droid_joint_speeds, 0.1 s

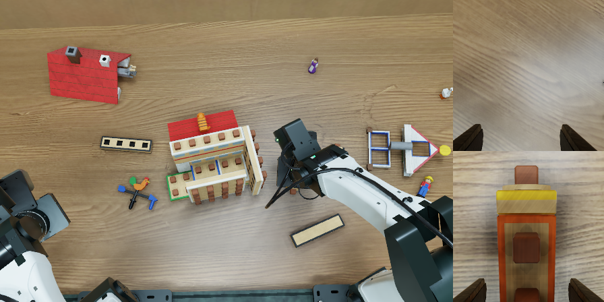R joints 27 93 48 -31 7 31, 284 -135 38, 25 -2 -97, -10 -100 -1, 51. L joints 39 55 50 -61 3 8, 175 380 172, 36 21 -91, 51 -86 0, 46. Camera 34 36 906, 34 -1 -94, -3 -100 0

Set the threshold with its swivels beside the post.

[-0.01, 0.09, 0.00, 0.08, 0.00, -0.01, 0.44, 0.00, 0.00, 0.00, 0.00, 0.00, 0.00, 0.49]
